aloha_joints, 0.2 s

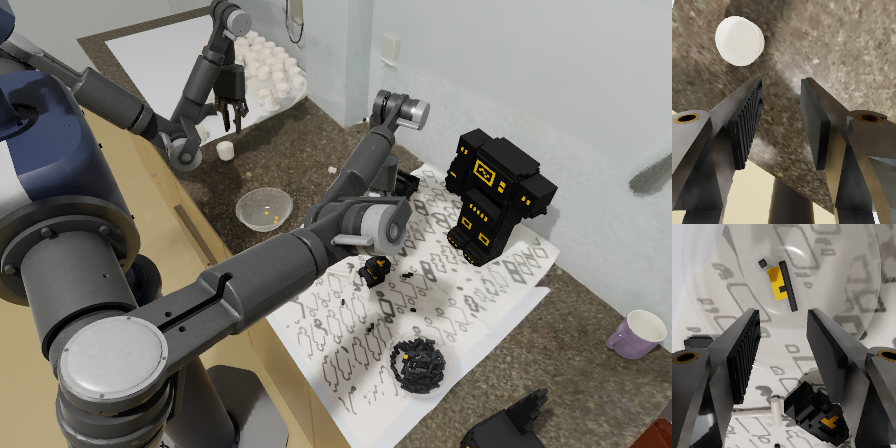R joints -19 104 57 -27 27 93 -9, 617 -55 90, 5 3 -100, 59 -80 1, 32. L joints -129 -104 91 -103 19 145 -36, 453 416 141, -8 3 -100, 66 -75 -7, 26. Camera 83 -656 933, 38 55 -74, 83 -56 0
[-2.243, -1.810, 1.592, -1.790, 0.332, 2.535, -0.634, 0.35, -0.328, 1.822, 0.987, -0.467, 0.474, 1.616, -0.154, 0.43]

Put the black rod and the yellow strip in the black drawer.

[-2.243, -1.810, 1.592, -1.790, 0.332, 2.535, -0.634, 0.39, -0.400, 1.785, 0.985, -0.526, 0.498, 1.536, -0.299, 0.43]
